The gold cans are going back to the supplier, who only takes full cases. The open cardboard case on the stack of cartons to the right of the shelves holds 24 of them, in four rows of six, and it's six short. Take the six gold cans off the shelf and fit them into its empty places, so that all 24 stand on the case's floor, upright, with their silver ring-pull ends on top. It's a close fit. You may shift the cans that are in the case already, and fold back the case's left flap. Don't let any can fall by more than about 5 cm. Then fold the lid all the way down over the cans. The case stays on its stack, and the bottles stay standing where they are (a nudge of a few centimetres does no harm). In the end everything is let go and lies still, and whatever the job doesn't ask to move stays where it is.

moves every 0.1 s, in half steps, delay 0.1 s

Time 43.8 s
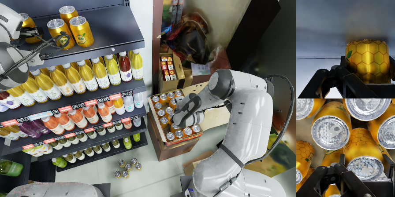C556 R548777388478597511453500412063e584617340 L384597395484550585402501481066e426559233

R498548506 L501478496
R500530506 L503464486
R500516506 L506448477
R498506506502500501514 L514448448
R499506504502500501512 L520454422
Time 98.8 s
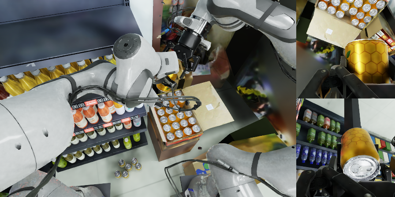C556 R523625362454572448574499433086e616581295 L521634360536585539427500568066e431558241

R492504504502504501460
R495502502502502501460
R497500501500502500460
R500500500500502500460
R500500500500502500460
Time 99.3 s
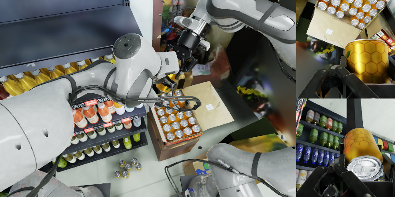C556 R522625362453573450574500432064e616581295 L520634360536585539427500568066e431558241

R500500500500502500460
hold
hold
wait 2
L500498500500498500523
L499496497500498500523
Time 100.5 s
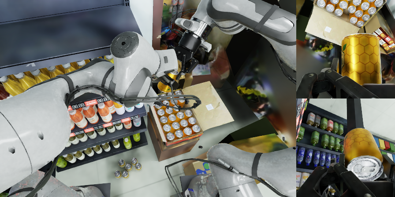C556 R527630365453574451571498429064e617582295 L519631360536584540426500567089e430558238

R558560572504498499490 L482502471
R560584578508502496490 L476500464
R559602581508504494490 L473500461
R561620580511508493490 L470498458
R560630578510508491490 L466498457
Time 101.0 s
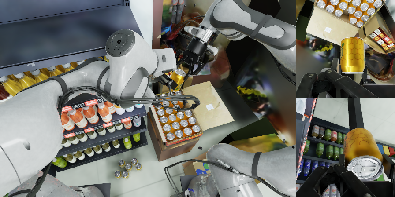C556 R539646377454578457565497424064e619584297 L517628357536584541426500567089e428559234

R560638573510508489490 L462496457
R558644571510508489490 L458496456
R556646570510508489490 L453494457
R555646569510508489490 L452492456
R554646571511508487490 L447490457497506501500
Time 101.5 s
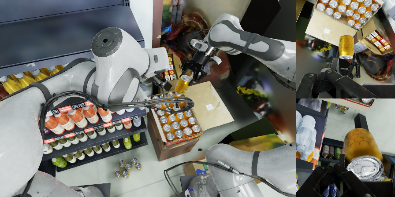C556 R553673390457584468555497417064e621590301 L510624353535584541424500565089e423561227

R554648571509508486490 L445490458497508501500
R554650571509508486490 L442490459497508501500
R555650574507510485490 L440490459499508502500
R553652573508512484490 L441490461499508502500
R550656572508512484490 L443492462499508502500
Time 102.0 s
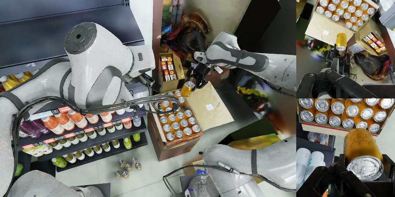C556 R566701402462590479546498411064e623598308 L499619348536584541424501565089e418565219

R543662567506512483490 L446494467499508504500
R536668563506514483490 L449496470499510504500
R526670553506514483490 L454500474499510504500
R519672544506512483490 L457502477499508504500
R507658530503510484490 L463506479499508504500
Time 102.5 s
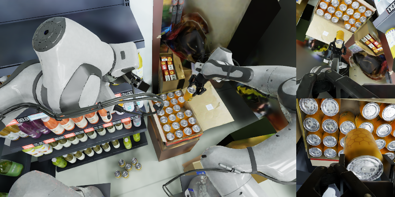C556 R575729412468594489534501406064e623610317 L490614345537584540424502565089e414569212

R499642521503508484490 L467506480500508506500
R493614515503506486490 L472508484500508506500
R492592510502502488490 L477510486500508506500
R494560506499498489490 L485514489498508506500
R496538505499496491490 L491518490499510504500
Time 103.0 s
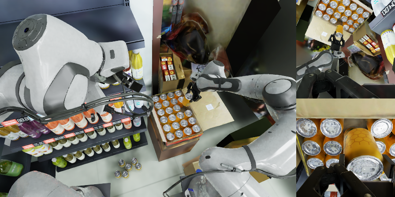C556 R575749414471595494527502404064e622620322 L486612343536584541424501565089e412572208

R496524505497496490490 L494520492499510504500
R497520503497494490490 L496520494499510504500
R496520501497494490490 L498520493499508504500
R494520498497494490490 L498518493499508504500
R495518496496494492490 L500516494499508504500
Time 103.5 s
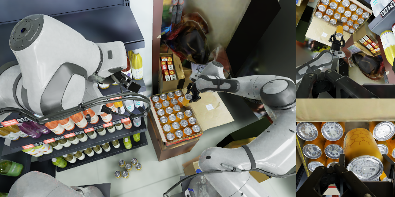C556 R575750415473596494528502404064e621622323 L485613342536584540425501566089e412572208

R497512497498496495490 L502510494499506502500
R501506498 L501504496
R505502498 L503500497
R506500496 L505498498
R504500495 L505498498
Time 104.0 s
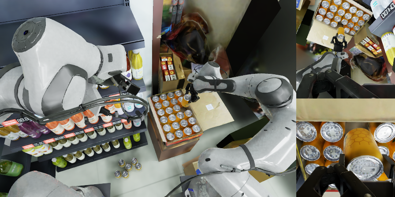C556 R575752415475597493529501404064e619622325 L485614342536585539427500568089e411572208

R502498494
R499498496
R499498496
R499498497
hold
R499498497
R496498499
R496498499
R494498498
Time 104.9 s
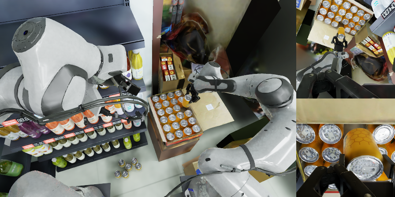C556 R576752414476597492529500404064e619622325 L485614342536585539427500568089e411572208

R494498498
R496498499
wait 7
R498508499
R499516497
R499524497
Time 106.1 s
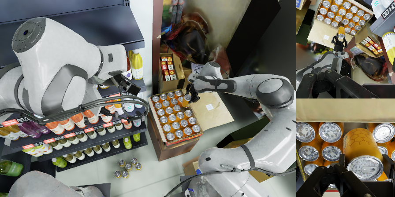C556 R575752414475596492530500404064e619623325 L485614342536585539427500568089e411572208

R500530500
R503526503
R506520506
R509514511
R510510514
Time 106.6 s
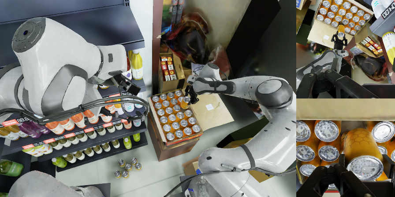C556 R574755412474596491530499405064e620624325 L485614342536585539427500568089e411572208

R510508514
R508508513
R507514511
R503518510
R499524508
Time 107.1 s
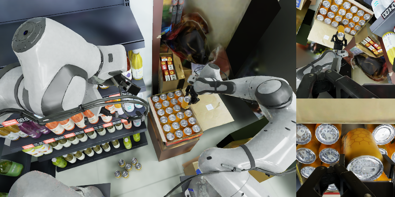C556 R575756413474596492529499404064e620625325 L485614342536585539427500568089e411572208

R497526508
R497534509
R497538509
R497548509
R497554509
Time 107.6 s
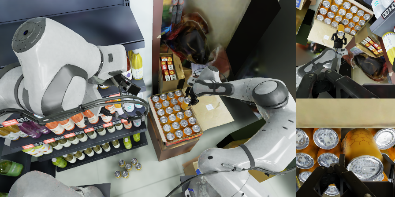C556 R575761413475596492529499404064e619629326 L485614342536585539427500568089e411572208

R497560509
R497566508
R497566508
R497564508
R497552509
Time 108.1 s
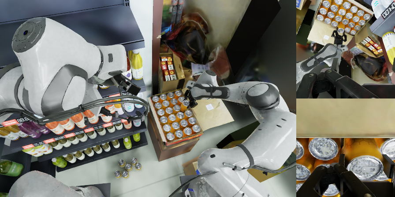C556 R575771413474596492529500404064e617636328 L485614342536585539427500568089e411572208

R497542509
R499526510
R499514510
R499506508503498499514
R498504506503498499511
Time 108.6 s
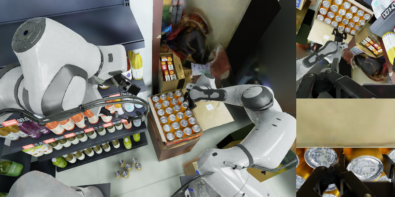C556 R575776414474596492529500404064e616640329 L485614342536585539427500568089e411572208

R498504506501498498511
R497504501
R498504499
R499506496
R502504494
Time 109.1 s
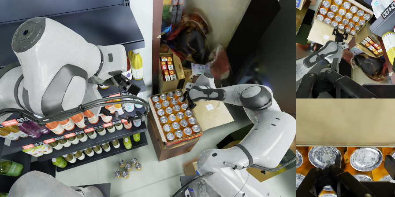C556 R575776415475597492530500405075e615640330 L485614342536585539427500568089e411572208

R503502497
hold
hold
hold
R498482495
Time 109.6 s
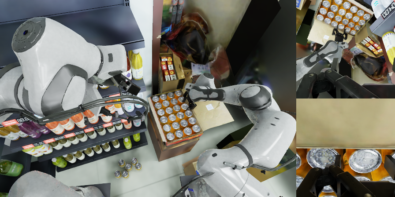C556 R575777415475597492530500405075e616639330 L485614342536585539427500568089e411572208

R499464491
R498428489
R497394484
R526378454497514509500
R559376419492528516500
R598400379489544526460
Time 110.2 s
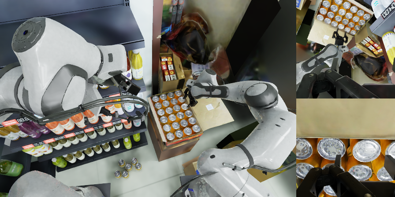C556 R578764415473596495526502404075e621633324 L485614342536585539427500568089e411572208

R620426353488554534460
R623446343489560539460
R613456348493562540460
R605458360495560540460
R599456369497560539460
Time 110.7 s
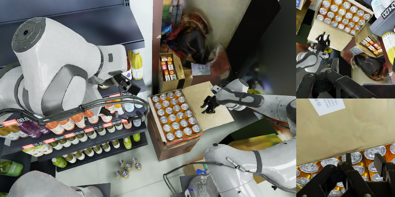C556 R606758389454589501489495401035e640625298 L485614342536585539427500568089e411572208

R600456380498560537466
R603456385498558537475
R604474392498558537484
R604490398497558539493
R581544435499558540500
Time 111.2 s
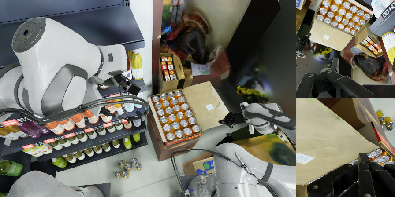C556 R631756365441578519453485413000e649628270 L485614342536585539427500568089e411572208

R560594467499556540500
R525626513499552540500
R502640545502550539500
R492622561502542532500
R495602559502536524500e487614538
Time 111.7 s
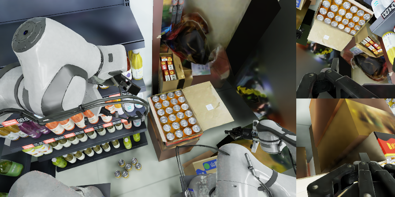C556 R638776359435566538431471433000e650644259 L485614342536585539427500568089e411572208

R503560547501524515500e490568535
R507526534502512507500
R510500527
R510490520
R506488515
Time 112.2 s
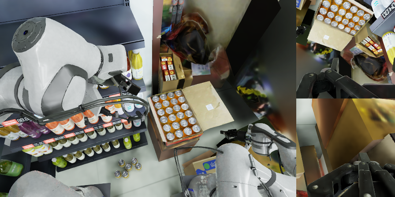C556 R638785364435563544427466441000e648656263 L485614342536585539427500568089e411572208

R502486513
R498486512
R497488509
R498492506
R497496501
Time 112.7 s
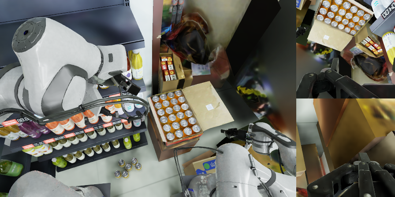C556 R639784366436562545427467441000e648655263 L485614342536585539427500568089e411572208

R497498497
R497498497
R497498497
R497498497
R499498497
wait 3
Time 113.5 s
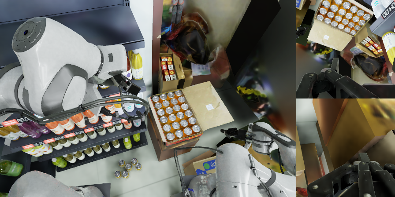C556 R638784366435561545427466440000e648655265 L485614342536585539427500568089e411572208

hold
R497498514
R492498529
R483500557
R474502582e494504574
R474472590499498497500e498474580
R479442588498492493500
R483394556499484485500
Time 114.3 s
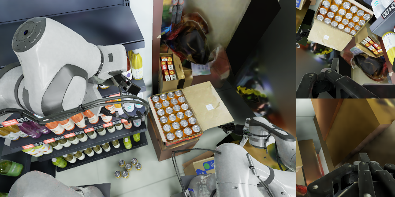C556 R633779378433559544429466438000e648651270 L485614342536585539427500568089e411572208

R485354525498480480500
R458332492496478482500
R433328469494476481500
R397346448494476481500
R373366438494476479500
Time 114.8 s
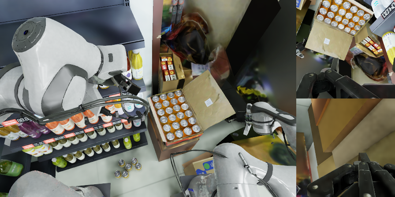C556 R625752383432564535438474426000e648632275 L485614342536585539427500568089e411572208

R352400431495476477500
R339424428496476475500
R332460430498476474500
R330484434500476475500
R340520441500476475500
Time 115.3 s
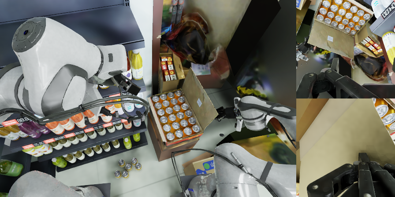C556 R595738373432570523450479416000e644613276 L485614342536585539427500568089e411572208

R347544452502476475500
R373572463502478475500
R393588474504478476500
R420594487505482479500
R435596499506484483500
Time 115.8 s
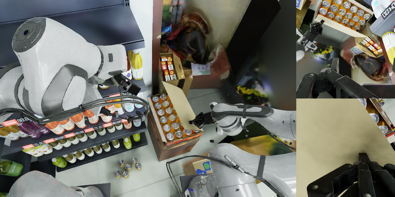C556 R568750364437577512463483409000e640612292 L485614342536585539427500568089e411572208

R450594510506486487500
R462596519508488490500
R473590523510490491500
R479584525509492492500
R483570524510494495500
